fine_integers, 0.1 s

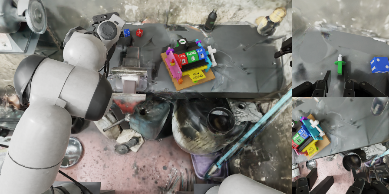R 488 -491 309, 15 30 -94, -27 -90 -33, 66. L 791 192 37, 57 14 -81, 24 -97 1, 28. Camera 72 -2 922, 39 0 -92, 2 -100 1
48767,-49123,30888,-27833,4243,-1464,6627,79117,19195,3662,-29002,-3624,-9411,2835

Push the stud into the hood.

48760,-49110,30896,-27839,4247,-1455,6653,80575,19109,2401,-29047,-3483,-9549,2786
